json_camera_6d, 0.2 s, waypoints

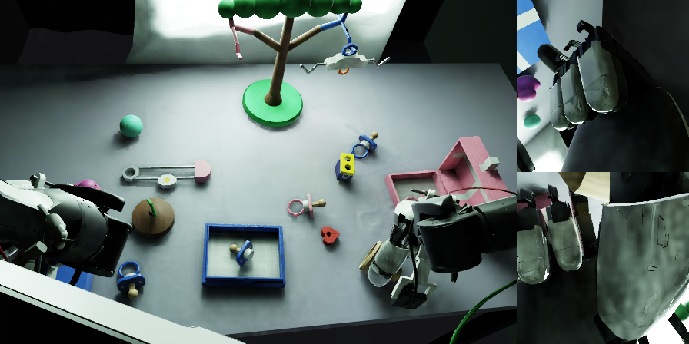R 212 155 738, -40 68 62, -53 38 -76, 54, tips 13 111 79, 13 31 85, 21 74 13, 40 72 5, 56 71 -7. L -311 111 627, 0 35 94, -90 -41 15, 34, tips 25 -99 79, 27 -40 81, 20 -73 15, 36 -72 4, 53 -71 -8. Camera 702, 11 -55 -83
{"right": {"position": [0.212, 0.155, 0.738], "rotation": [0.751, 0.629, -0.203, -0.525, 0.382, -0.760], "gripper": 0.054, "thumb": [0.013, 0.111, 0.079], "index": [0.013, 0.031, 0.085], "middle": [0.021, 0.074, 0.013], "ring": [0.040, 0.072, 0.005], "little": [0.056, 0.071, -0.007]}, "left": {"position": [-0.311, 0.111, 0.627], "rotation": [-0.440, 0.842, -0.311, -0.898, -0.413, 0.152], "gripper": 0.034, "thumb": [0.025, -0.099, 0.079], "index": [0.027, -0.040, 0.081], "middle": [0.020, -0.073, 0.015], "ring": [0.036, -0.072, 0.004], "little": [0.053, -0.071, -0.008]}}

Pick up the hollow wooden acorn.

{"right": {"position": [0.212, 0.155, 0.738], "rotation": [0.751, 0.629, -0.203, -0.525, 0.382, -0.760], "gripper": 0.007, "thumb": [0.013, 0.111, 0.079], "index": [0.013, 0.031, 0.085], "middle": [0.021, 0.074, 0.013], "ring": [0.040, 0.072, 0.005], "little": [0.056, 0.071, -0.007]}, "left": {"position": [-0.311, 0.111, 0.627], "rotation": [-0.440, 0.842, -0.311, -0.898, -0.413, 0.152], "gripper": 0.040, "thumb": [0.026, -0.099, 0.079], "index": [0.027, -0.040, 0.081], "middle": [0.020, -0.073, 0.015], "ring": [0.036, -0.072, 0.004], "little": [0.053, -0.071, -0.008]}}
